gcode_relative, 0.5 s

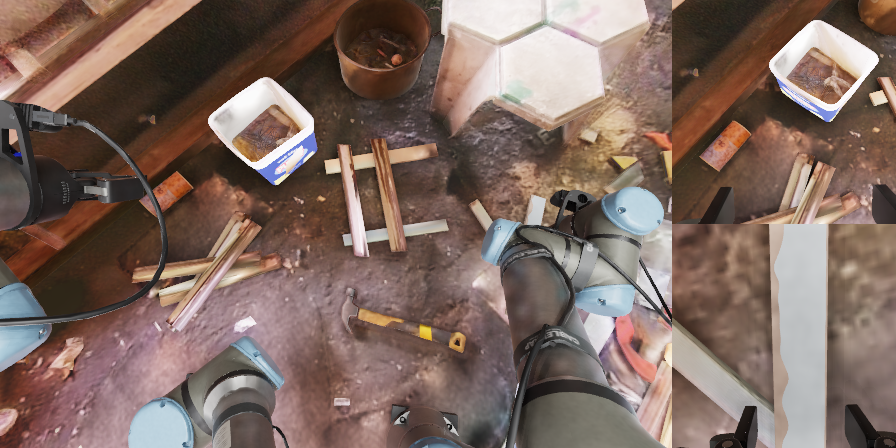R 424 -441 31, -2 8 -100, -21 -97 -7, 60. L 374 293 421, 47 -2 -88, -1 -100 2, 87. Camera 204 -85 914, 27 10 -96, 13 -99 -7

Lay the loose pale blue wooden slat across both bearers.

T1 G91 G1 X-0.1 Y-0.1 Z-5.1 A0.0 B0.0 C0.0 S55.9
